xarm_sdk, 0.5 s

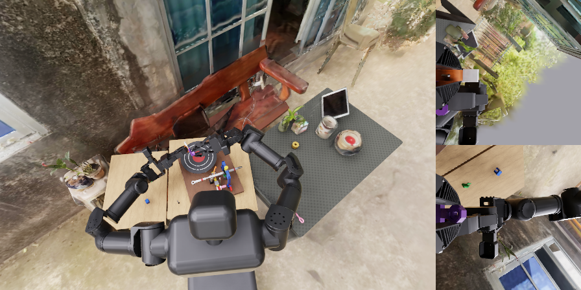R 439 74 288, -18 94 -30, 55 35 76, 22. L 470 127 271, 38 -88 28, -77 -13 62, 15. Camera -93 -20 1300, 49 -3 -87, -9 -100 -2
right.set_servo_cartesian([439.0, 74.4, 288.2, 111.2, -35.4, 178.4])
right.set_gripper_position(196)
left.set_servo_cartesian([470.1, 127.4, 271.1, 65.8, -46.8, 41.3])
left.set_gripper_position(131)

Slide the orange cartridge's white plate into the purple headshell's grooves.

right.set_servo_cartesian([438.5, 74.4, 287.2, 111.3, -35.4, 178.4])
right.set_gripper_position(0)
left.set_servo_cartesian([464.5, 123.5, 262.4, 66.4, -46.5, 40.6])
left.set_gripper_position(0)
